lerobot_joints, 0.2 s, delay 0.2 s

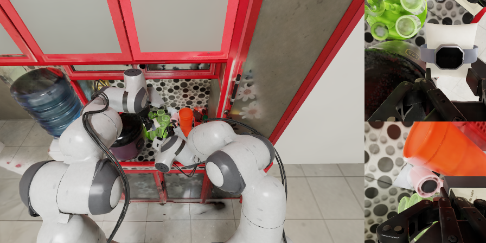R joints 7 29 27 -120 -126 125 22, 648 26 153, 92 -15 -37, -40 -43 -81, 4. L joints -16 7 9 -110 0 117 -128, 580 177 279, 0 1 -100, -87 -50 0, 54. Camera -43 -24 1075, 63 1 -78, -1 -100 -1
{"right_j1.pos": 7.2, "right_j2.pos": 28.7, "right_j3.pos": 27.1, "right_j4.pos": -120.4, "right_j5.pos": -125.8, "right_j6.pos": 125.4, "right_j7.pos": 22.4, "right_grip.pos": 5, "left_j1.pos": -15.6, "left_j2.pos": 6.7, "left_j3.pos": 8.9, "left_j4.pos": -110.5, "left_j5.pos": -0.1, "left_j6.pos": 117.4, "left_j7.pos": -128.2, "left_grip.pos": 61}

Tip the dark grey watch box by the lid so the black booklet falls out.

{"right_j1.pos": 2.9, "right_j2.pos": 24.6, "right_j3.pos": 29.8, "right_j4.pos": -127.6, "right_j5.pos": -135.9, "right_j6.pos": 126.8, "right_j7.pos": 50.6, "right_grip.pos": 0, "left_j1.pos": -15.6, "left_j2.pos": 6.7, "left_j3.pos": 8.9, "left_j4.pos": -110.5, "left_j5.pos": -0.1, "left_j6.pos": 117.4, "left_j7.pos": -128.2, "left_grip.pos": 16}
